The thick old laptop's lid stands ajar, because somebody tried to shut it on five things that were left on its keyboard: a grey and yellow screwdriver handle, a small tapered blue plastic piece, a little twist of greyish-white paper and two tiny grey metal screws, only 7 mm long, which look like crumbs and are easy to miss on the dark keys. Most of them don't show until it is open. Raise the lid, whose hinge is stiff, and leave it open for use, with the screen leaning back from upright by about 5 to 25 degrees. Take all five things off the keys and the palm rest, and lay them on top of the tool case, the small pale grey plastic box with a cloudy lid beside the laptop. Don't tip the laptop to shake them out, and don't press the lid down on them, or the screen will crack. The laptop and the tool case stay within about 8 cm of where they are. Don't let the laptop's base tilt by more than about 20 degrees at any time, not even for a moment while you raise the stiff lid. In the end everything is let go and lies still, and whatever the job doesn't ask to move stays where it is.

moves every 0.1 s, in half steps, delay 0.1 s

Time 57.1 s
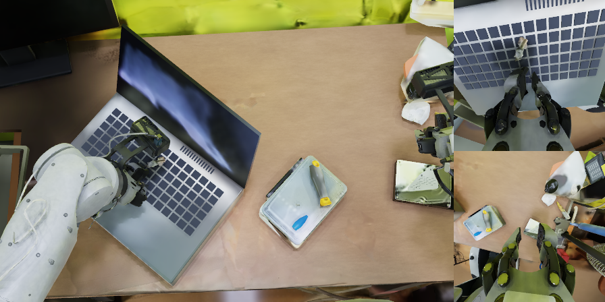C571 R586725338485587548595500531032e630674237 L462760325525593525570500429006e424677237

L512458492500500500495
L534460481
L550476468502504498495
L560486459
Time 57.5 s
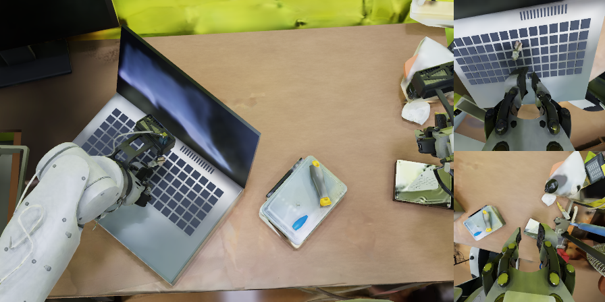C571 R586725338485587548595500531032e630674237 L466753323525593526570501429006e423677235

L556494459
L560498459500504500495
L562502456
L541500472
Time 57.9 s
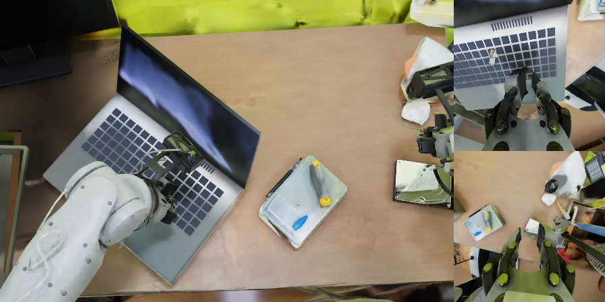C571 R586725338485587548595500531032e630674237 L478752315526593526569501427006e423681231

L543500473498504500495
L550500468500504500495
L570498459500506498495e525524486
L541500472e518518489
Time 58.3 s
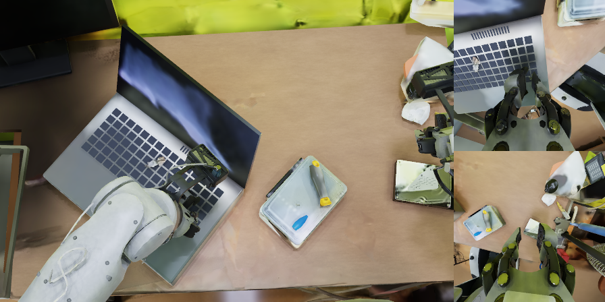C571 R586725338485587548595500531032e630674237 L486752310527593525567501426006e425683230

L546500477
L552500478500502500495
L574500468500506498495
L544500479
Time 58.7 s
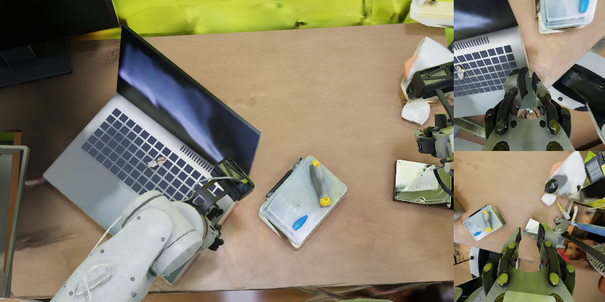C571 R586725338485587548595500531032e630674237 L498752304527593525566501425006e430686229

L547500488498504500495
L558502495
L578500495500504500495
L545500495
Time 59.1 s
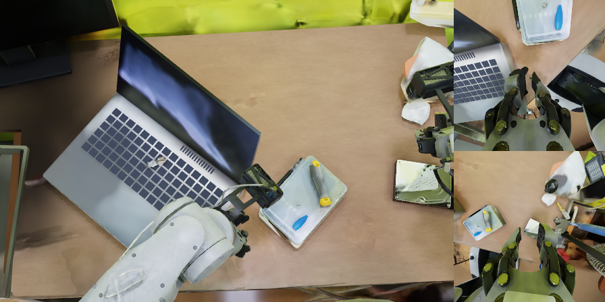C571 R586725338485587548595500531032e630674237 L509752302528593524564500423006e436687230

L540502513
L548506530500502500495
L565502535
L539500523
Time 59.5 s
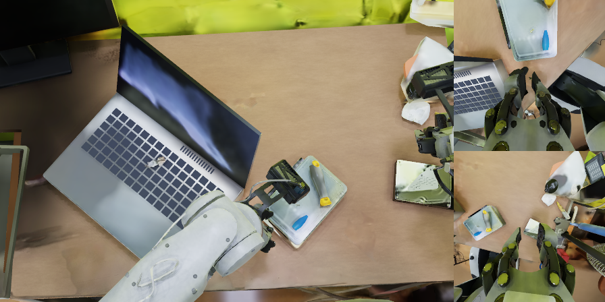C571 R586725338485587548595500531032e630674237 L520753305529593523563500422006e445687235

L529506521
L529514523500502502495
L533512522
L527510521
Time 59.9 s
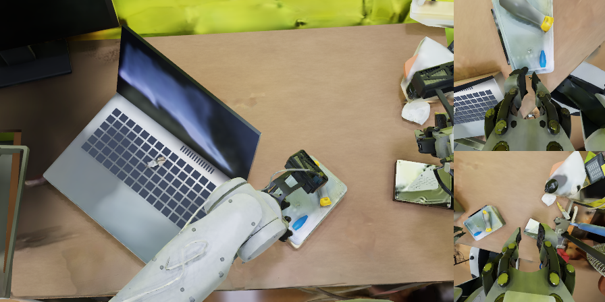C571 R586725338485587548595500531032e630674237 L527755309529593523562500422006e454684239

L519508517
L512506510
L505508505500502500495
L501512504
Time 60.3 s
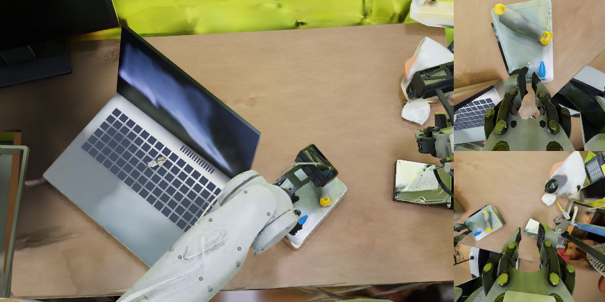C571 R586725338485587548595500531032e630674237 L530757312529593523562500422006e459682241

L501514504
L504512503
L504512503
L502510502
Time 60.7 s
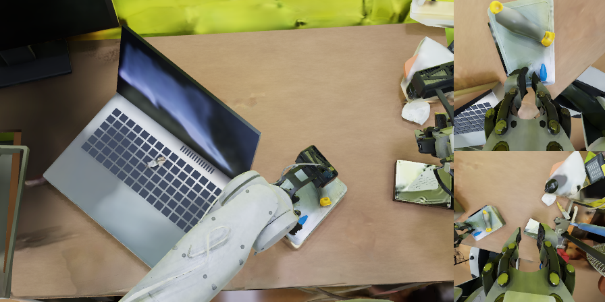C571 R586725338485587548595500531032e630674237 L531760312529593523561500421006e461682242

L500504500
hold
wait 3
L500500500502500500523
L500500500502500500523
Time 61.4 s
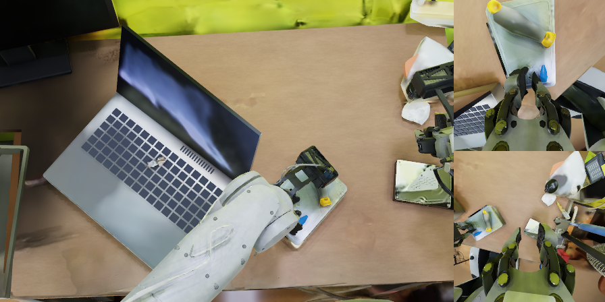C571 R586725338485587548595500531032e630674237 L531760312529593523561500421005e461682242

L494480497500500500518
L489460494
L469462481500502498500
L451476465
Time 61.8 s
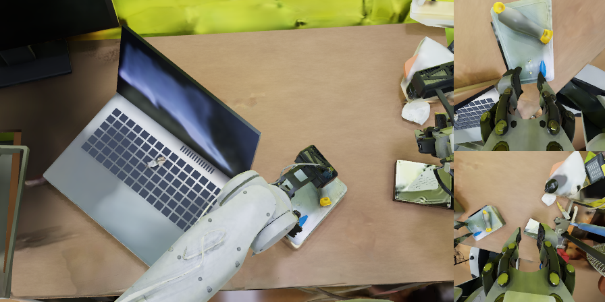C571 R586725338485587548595500531032e630674237 L529756311529593523561501420027e457683241

L444488462500502498500
L445490466
L438494471503504496500
L434498473
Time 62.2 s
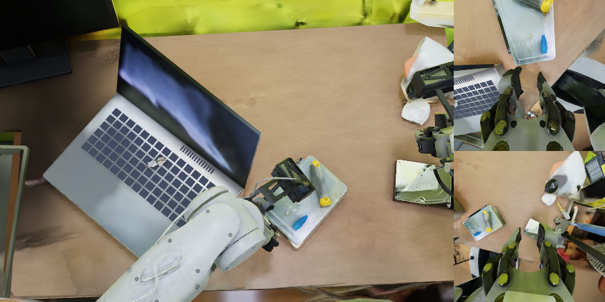C571 R586725338485587548595500531032e630674237 L518753304531592523559500419027e444686235

L432498495500502498500
L435496515500504498500
L430496529502502498500
L435496538502502498500
